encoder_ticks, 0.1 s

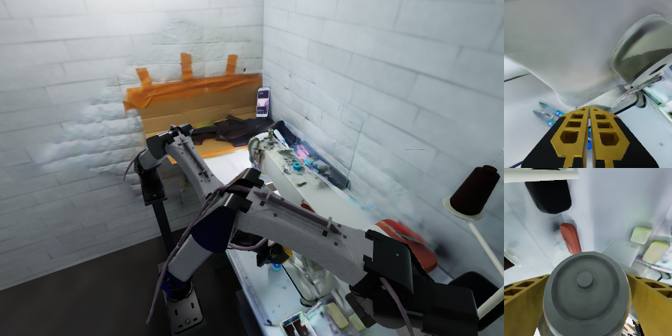R joints -48 120 107 -60 -41 48, 389 -509 165, 63 28 -72, -77 10 -64, 94. L joints -70 140 105 -11 -37 -30, 297 -293 58, 76 -33 -56, -41 -91 -1, 0. Camera 19 -639 680, 35 72 -60, 90 -43 0
1502,3411,3261,1360,1581,2591,94,1248,3637,3240,1927,1628,1701,0

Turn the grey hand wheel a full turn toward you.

1534,3523,3509,1160,1735,2562,94,1248,3640,3240,1925,1641,1700,0
